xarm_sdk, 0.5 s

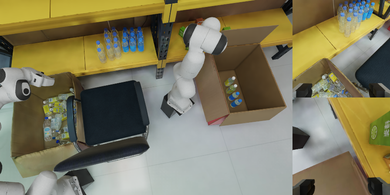R 160 -922 521, -9 -3 -100, 58 -81 -3, 70. L 574 152 755, 19 -46 -87, -92 -39 1, 73. Camera -223 -28 1734, 26 -22 -94, -63 -77 0
right.set_servo_cartesian([159.8, -922.2, 521.2, -178.2, 5.2, 36.0])
right.set_gripper_position(762)
left.set_servo_cartesian([573.9, 152.0, 755.2, 179.6, -30.1, -67.0])
left.set_gripper_position(793)

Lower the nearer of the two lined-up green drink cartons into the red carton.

right.set_servo_cartesian([242.0, -966.8, 521.6, -179.4, 1.3, 48.2])
right.set_gripper_position(783)
left.set_servo_cartesian([573.9, 152.2, 755.3, 179.7, -30.0, -67.1])
left.set_gripper_position(805)
